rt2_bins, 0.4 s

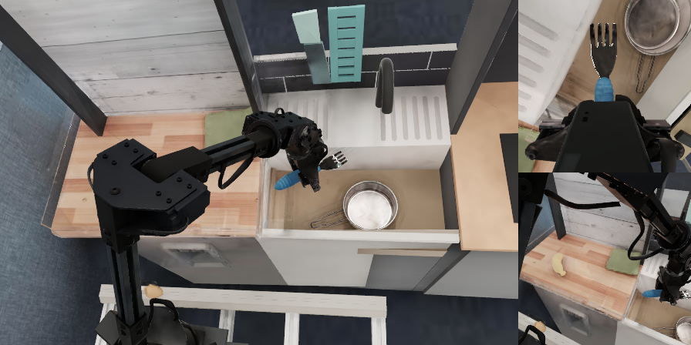R 307 -164 124, -1 0 -100, -83 -56 1, 21. Camera 13 -250 802, 39 22 -90, 13 -98 -18

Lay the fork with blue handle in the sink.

0 128 127 92 128 128 128 255
